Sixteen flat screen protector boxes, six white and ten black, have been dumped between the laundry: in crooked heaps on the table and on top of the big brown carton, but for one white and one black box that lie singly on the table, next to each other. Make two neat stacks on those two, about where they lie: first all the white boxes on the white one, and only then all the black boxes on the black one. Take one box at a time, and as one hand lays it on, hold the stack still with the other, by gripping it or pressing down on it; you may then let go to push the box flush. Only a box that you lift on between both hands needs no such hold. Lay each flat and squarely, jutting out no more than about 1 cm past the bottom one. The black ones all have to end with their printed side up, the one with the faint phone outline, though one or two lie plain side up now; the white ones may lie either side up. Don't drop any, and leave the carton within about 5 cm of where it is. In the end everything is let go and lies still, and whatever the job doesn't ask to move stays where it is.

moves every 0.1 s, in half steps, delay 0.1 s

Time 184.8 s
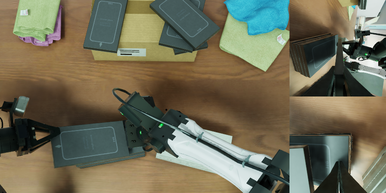C570 R494707298467592520594529520000 L445686295588541525541409508012

R503508499
R504508500
R504508500 L510504513
R503508499 L520506525501502503490
R503508499 L521512523497504501490
R503508499 L519512512493504497490
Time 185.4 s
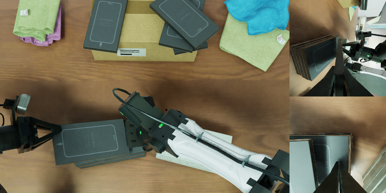C570 R494707298467592520594529520000 L446687297587543525543410505012

R503508499 L510516508491502496490
R503508499 L509520510493502497490
R503508499 L510524513493504497490
R504508500 L511526511493506497490
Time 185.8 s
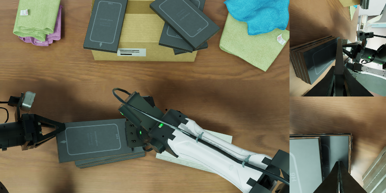C570 R494707298467592520594529520000 L448689298587543523543410505012

R504508500 L511524511491506496490
R503508499 L512524509491506496490
R503508499 L510520508494504500514
R503508499 L507516505496504500509
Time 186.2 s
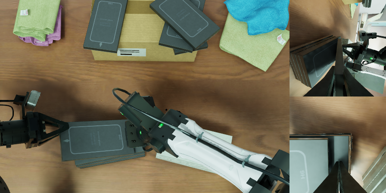C570 R494707298467592520594529520000 L449691299588543520542410507013

R503508499 L497516497498500499515
R504508500 L490516487500496500507
R504508500 L485538490500498500516
R503508499 L482556495501500503512
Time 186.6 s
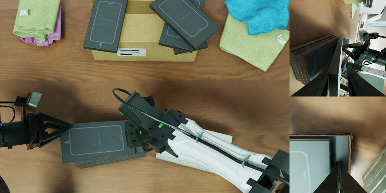C570 R494707298467592520594529520000 L449693298588542521541409508032

R503508497 L486566497499502502506
R503508497 L488566493
R504508500 L492560493
R504508500 L494558493497504503500
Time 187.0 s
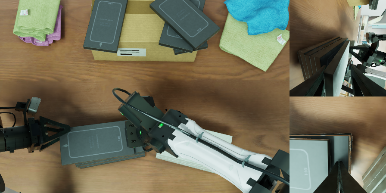C570 R494707298467592520594529520000 L447701299588542523541409508041

R504508500 L498552489496504500519
R503508497 L501548485490504498519
R503508497 L491530495496504500508
R503508499 L481514505500504504500
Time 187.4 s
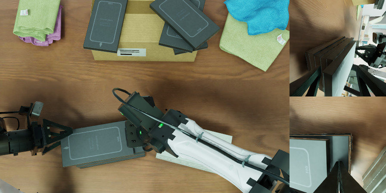C570 R494707298467592520594529520000 L447707298588541522540409510059

R504508500 L461504502504504506500
R504508500 L441500497503506508500
R502488507504500501500 L435506492505508508500
R497468514507502505500 L438512489507510509500
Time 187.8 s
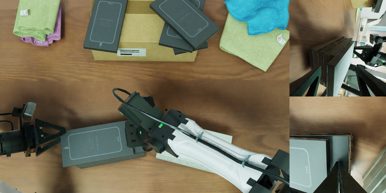C570 R494707298467592520594529520000 L441705297589540524538408513059

R498454510505500504500 L457516490507512509500
R499438508 L471518491505512508500
R497418507505500504500 L477512487523532524500
R492400514508500507500 L472506483539548537500
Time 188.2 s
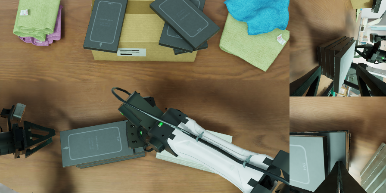C570 R495706297470594517595526519000 L436705296588541523540409509059

R484398519513500511500 L479512477552562544500
R484410519512500513500 L490516475555568547500
R490434515511500511500 L496520471557572546500
R492448514510500508500 L501520468555574545500
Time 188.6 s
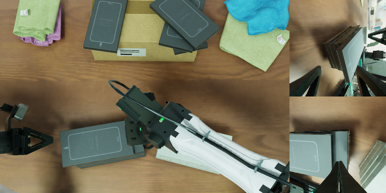C570 R495699297470594517595526519000 L434705294584552513554418479059

R493452512510500508500 L499520470554572544500
R492454514510500508500 L496518471552570544500
R490454513510500508500 L492516476554570544500
R492454514510500508500 L492516477555572547500
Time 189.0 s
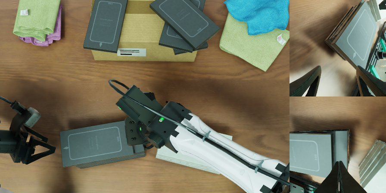C570 R495698297471594516595526519000 L435705291574567505556443440059

R492456514510500508500 L495516479553570546500
R490456513510500508500 L496514481549568545500
R493462512508500507500 L503516482549568545500
R497476507507500505500 L506516483551570545500
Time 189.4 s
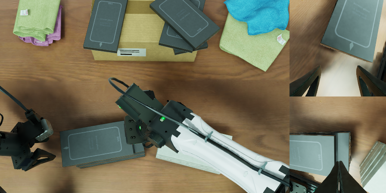C570 R494694298468593519594528520000 L436706289556582507538481410059

R501490503 L505514487533552532500
L497510492516532519500
L493512497502516511500
L494510498501510509500
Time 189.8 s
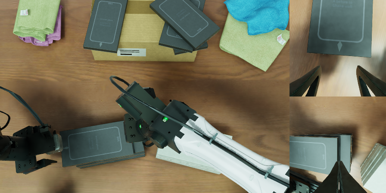C570 R494693298467592521594529520000 L438706287548587510522498403059

L494510498500508506500
L494508498500508506500
L496506499500506506500
L498506499
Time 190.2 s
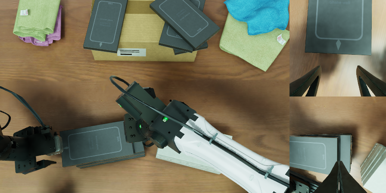C570 R494693298467592521594529520000 L438707287546588509519500402059

L498504499
hold
hold
hold
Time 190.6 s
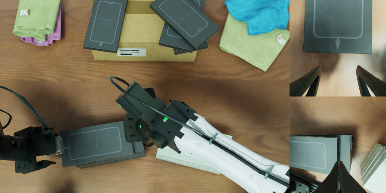C570 R494693298467592521594529520000 L437707287545589508518500402059

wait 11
L508500501499498497500
L517500500497496497500
L523500502497494497500
L524498505498492495500
L529494509500490496500
L533492509501490498500
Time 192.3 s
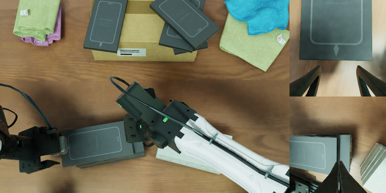C570 R494693298468592521594528520000 L440708287546589506517498402059

L531490508501490498500
L528490506501492498500
L523490507501494498500
L523490507
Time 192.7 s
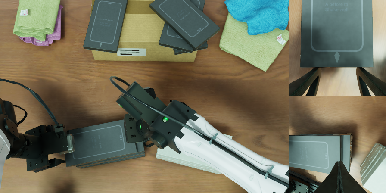C570 R494693298468592521594528520000 L444708288545589506518498402059

L519490505501496496500
L519490505503498497500
L519490505
L519490505
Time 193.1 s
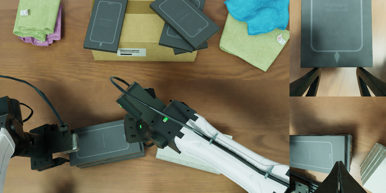C570 R494693298468592521594528520000 L447708288545589506517498402059

L513490505
L507490503
L506492502
L506492502
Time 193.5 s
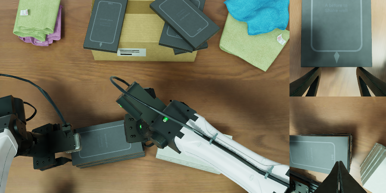C570 R494693298468592521594528520000 L448708288545589506517498401059

L506492502
L505492504
L504496501
hold
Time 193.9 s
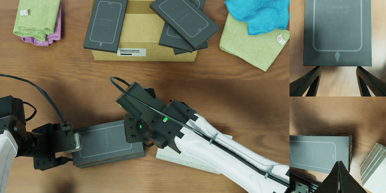C570 R494693298468592521594528520000 L449707289546589508519499402059

hold
hold
hold
R497496497 L484490502
R496490494498498499500 L468480505501498503500
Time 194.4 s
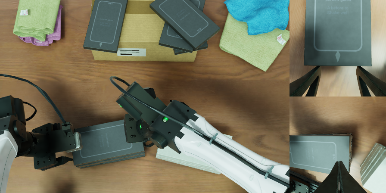C570 R494693298468592521594528520000 L449707289546588508519499402059

R497486492 L458464509505498504500
R495482492 L453452516509498504500
R488480498 L461448539512478502500
R487480499 L469448563513458499500
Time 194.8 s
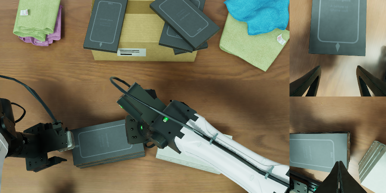C570 R495693297469593519594527520000 L445702288547588509523497403059

R487482501 L488460575506430490500
R487482499 L501472580497410480500
R487482499 L508476585493396467494
R489484500 L511484582489388457494
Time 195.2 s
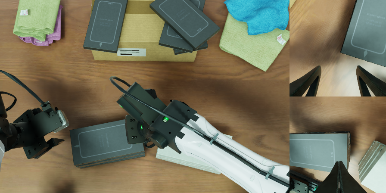C570 R495693297469593519594527520000 L442696301543585531552505415058

R493490502 L509490581488386448494
R496496499 L506496579488386442500
R497500497 L503504576487386435495
L499512575486388430500
